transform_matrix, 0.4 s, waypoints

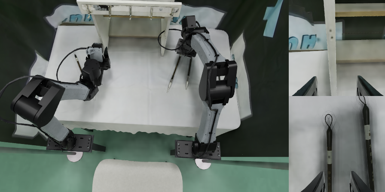R 486 -232 57, 29 -5 -96, -28 -96 -3, 30. L 431 183 133, 99 2 -16, 2 -100 -1, 46. Camera -46 -47 871, 32 1 -95, 6 -100 1
right matrix: 0.916 -0.280 0.287 0.486 -0.277 -0.959 -0.052 -0.232 0.290 -0.032 -0.956 0.057; gripper: 0.030
left matrix: 0.162 0.021 0.987 0.431 -0.002 -1.000 0.022 0.183 0.987 -0.005 -0.162 0.133; gripper: 0.046

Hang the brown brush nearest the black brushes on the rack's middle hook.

right matrix: 0.909 -0.300 0.289 0.496 -0.294 -0.954 -0.064 -0.227 0.295 -0.026 -0.955 0.048
